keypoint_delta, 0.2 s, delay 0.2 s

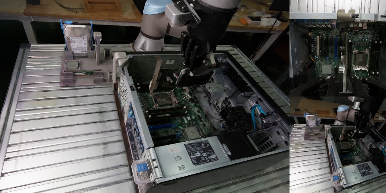R 159 265 333, 7 100 1, -29 1 96, 15. Camera 513, 13 73 67, 98 -18 0

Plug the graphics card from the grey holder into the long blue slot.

R500538495496500512506501482
